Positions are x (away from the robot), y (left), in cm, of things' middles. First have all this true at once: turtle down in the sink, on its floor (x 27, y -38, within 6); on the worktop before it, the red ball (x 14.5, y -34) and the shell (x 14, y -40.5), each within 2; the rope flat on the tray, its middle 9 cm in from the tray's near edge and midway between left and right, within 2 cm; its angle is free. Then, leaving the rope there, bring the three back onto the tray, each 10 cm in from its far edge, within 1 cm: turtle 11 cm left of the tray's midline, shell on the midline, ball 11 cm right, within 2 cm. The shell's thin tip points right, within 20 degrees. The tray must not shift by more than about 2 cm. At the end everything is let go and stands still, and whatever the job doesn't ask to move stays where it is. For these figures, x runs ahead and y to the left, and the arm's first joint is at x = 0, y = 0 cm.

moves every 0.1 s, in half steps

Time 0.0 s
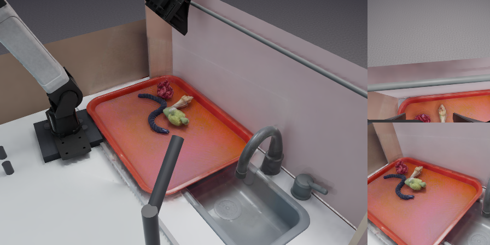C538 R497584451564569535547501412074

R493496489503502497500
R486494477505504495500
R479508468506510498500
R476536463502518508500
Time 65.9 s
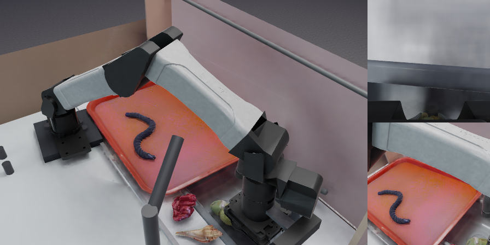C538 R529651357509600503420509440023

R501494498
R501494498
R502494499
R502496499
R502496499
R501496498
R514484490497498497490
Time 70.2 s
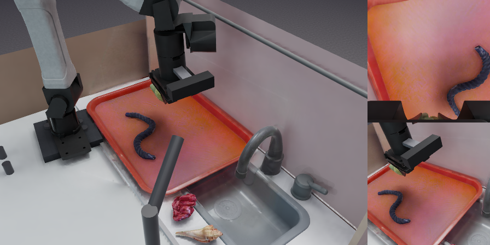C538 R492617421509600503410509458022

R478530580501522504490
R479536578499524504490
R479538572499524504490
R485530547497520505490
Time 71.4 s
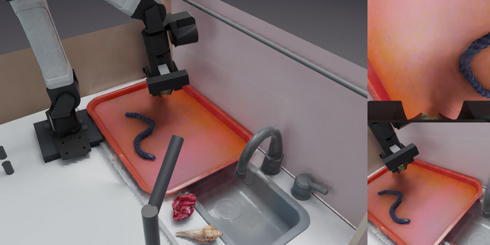C538 R488627441513599501404513477022

R492536510496506507490
R492538510496504507490
R490538509494504508490
R489534505494502510490
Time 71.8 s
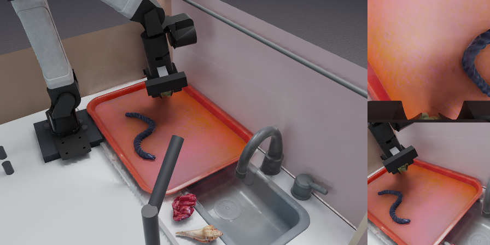C538 R489629443515599501403515480022

R488530503494502510490
R490526501494500510490
R490524501494498510490
R490524501494498510490
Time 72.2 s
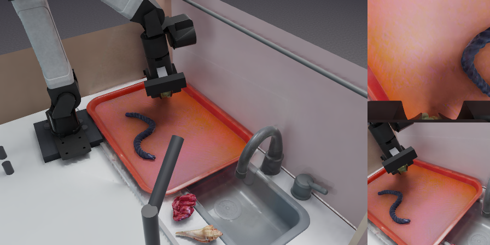C538 R489630443514599501403514481022

R490524501496498509490
R492518502498498507490
R496510501
R498504501
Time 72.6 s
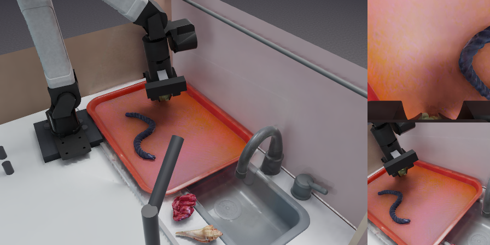C538 R488632443511599499403511480022

hold
hold
hold
R500500500500500500540
R500500500500500500540
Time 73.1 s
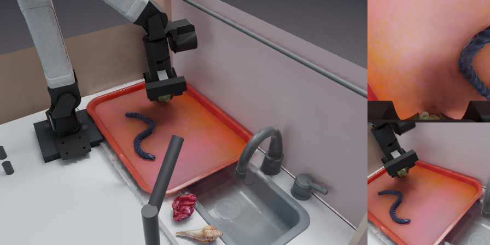C538 R488632443511599499403511480043

R500500500500500500540
R500500500500500500520
R514476507500500494500
R530450511503500487500
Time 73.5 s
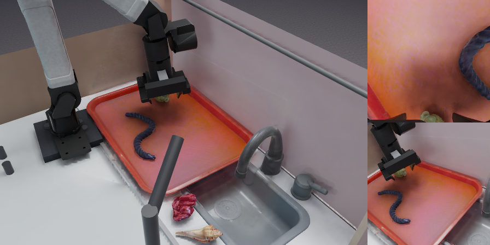C538 R487632443511599499403510480073

R532430504502500483500
R539410498501500481500
R534402472497500480500
R532404448491500482500
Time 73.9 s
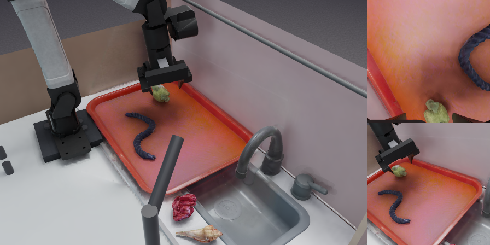C538 R489623442513599498403513479073

R526422427488498485500
R522438418484496486500
R515456413482492488500
R510468413483490490500
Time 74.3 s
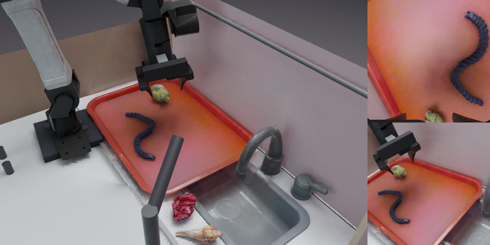C538 R490618430515598490403513479073

R506476412483488492500
R500486411482488494500
R499486409482486494500
R501488409482486494500
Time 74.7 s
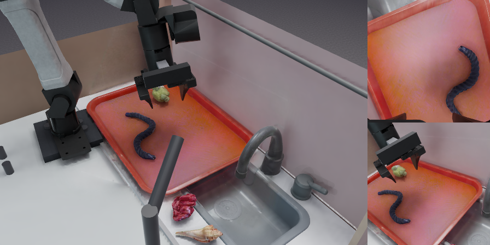C538 R491617416517597484404513475073

R500488407482484494500
R499488407482484494500
R497490408482484496500
R495492408482484496500
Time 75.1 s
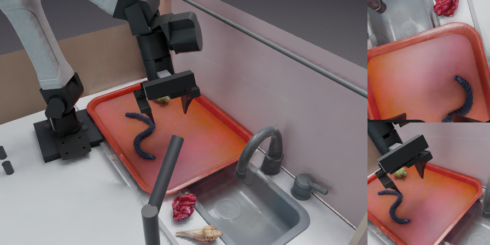C538 R492617402521595477406514470073

R497492410482484496500
R498494412483484498500
R502490413483484498500
R506486414485486498500
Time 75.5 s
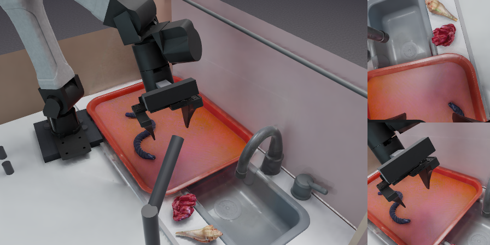C538 R493617388525592471407514465073

R508486413484486496500
R512482412486486493500
R516480411486484493500
R517482413488484493500
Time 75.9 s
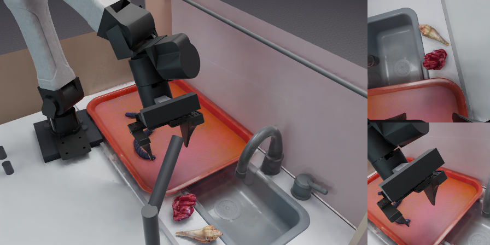C538 R493618374526590465409511461073

R517480438492486492500
R517478446492486494500
R520478449494486491500
R523478444493488489500
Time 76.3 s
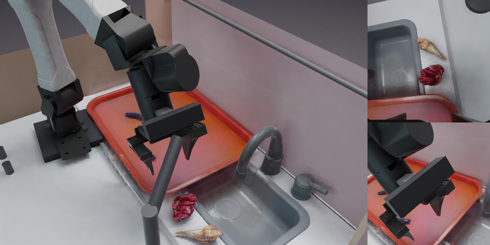C538 R494619366528589463411511457073

R519478456494492491500
R518482464496492493500
R517486469496492493500
R515486469498492492500
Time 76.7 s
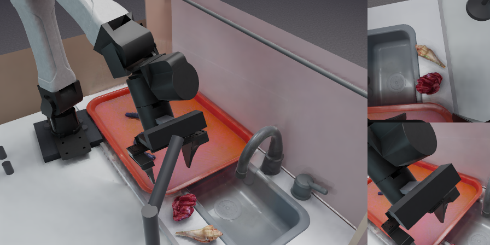C538 R494621363530588463412510454073

R513488472498494494500
R513488472498494494500
R515488471498494494500
R515486469496494493500
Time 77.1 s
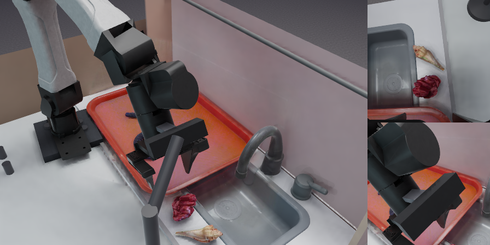C538 R494623361529589464413509452073

R516480473496496493500
R515478479498496492500
R514476482498498492500
R514476482498498492500
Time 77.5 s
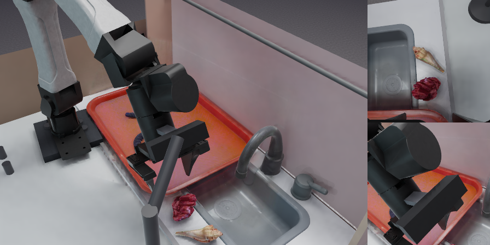C538 R494623360530588464413509451073

R514476482498498492500
R514476482498498492500
R511480487498498494500
R507488494
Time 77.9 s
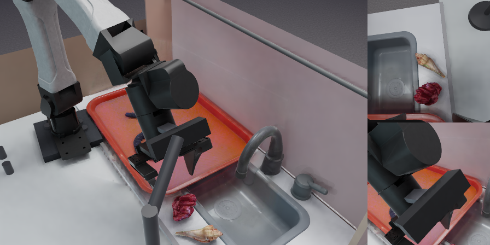C538 R496621358533587463414511451073

R502496499
hold
hold
hold
R494516502503502503500
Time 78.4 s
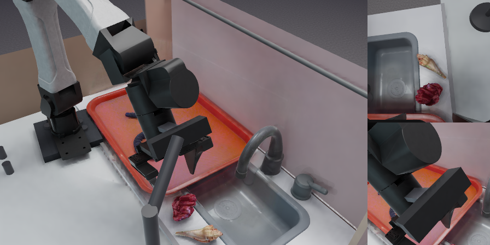C538 R496620358533587463414512450073

R493530504503500505500
R493546504506500507500
R493556504506500507500
R498560501503500505500
